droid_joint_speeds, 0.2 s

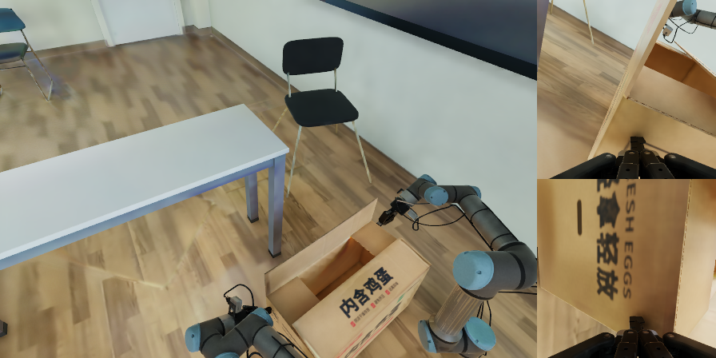R joints 59 -83 92 -70 -47 -46, 531 -300 307, 5 77 -63, -8 64 77, 0. L joints 101 -88 109 -93 -152 -98, 447 334 298, 2 -89 -45, -87 -24 43, 0. Camera 30 570 1442, 63 -36 -69, -50 -87 0

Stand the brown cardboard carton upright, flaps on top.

[-0.02, -0.02, 0.02, 0.01, -0.01, -0.02, 1.00, 0.00, -0.02, 0.02, -0.01, 0.00, -0.01, 1.00]
